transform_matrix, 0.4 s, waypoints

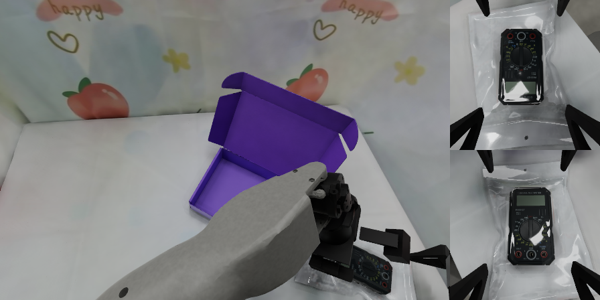R 233 -242 70, 30 51 -81, 86 -51 -1, 89. L 300 -130 71, -30 -48 -82, -86 52 1, 89. Camera 261 129 540, 52 -8 -85, -8 -100 5
right matrix: 0.418 0.858 0.298 0.233 0.692 -0.514 0.508 -0.242 0.589 -0.006 -0.808 0.070; gripper: 0.089
left matrix: -0.421 -0.857 -0.297 0.300 -0.709 0.516 -0.481 -0.130 0.565 0.008 -0.825 0.071; gripper: 0.089

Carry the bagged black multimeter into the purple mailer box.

right matrix: 0.421 0.854 0.306 0.243 0.688 -0.520 0.506 -0.232 0.591 -0.003 -0.807 0.025
left matrix: -0.431 -0.851 -0.300 0.295 -0.707 0.525 -0.474 -0.151 0.561 0.008 -0.828 0.027
